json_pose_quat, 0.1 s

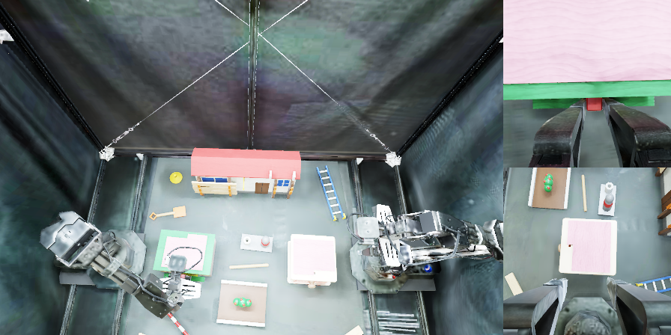R -5 -301 342, 0 46 -89, 100 1 1, 37. L -68 216 65, 50 -4 -87, -7 -100 0, 16. Camera -216 4 1238, 43 -1 -90, 2 -100 2
{"right": {"position": [-0.005, -0.301, 0.342], "rotation": [0.165, -0.684, -0.691, -0.168], "gripper": 0.037}, "left": {"position": [-0.068, 0.216, 0.065], "rotation": [0.011, 0.965, -0.035, 0.258], "gripper": 0.016}}

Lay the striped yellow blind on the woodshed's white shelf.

{"right": {"position": [-0.004, -0.301, 0.343], "rotation": [0.165, -0.684, -0.690, -0.168], "gripper": 0.038}, "left": {"position": [-0.065, 0.215, 0.065], "rotation": [0.011, 0.966, -0.035, 0.257], "gripper": 0.000}}
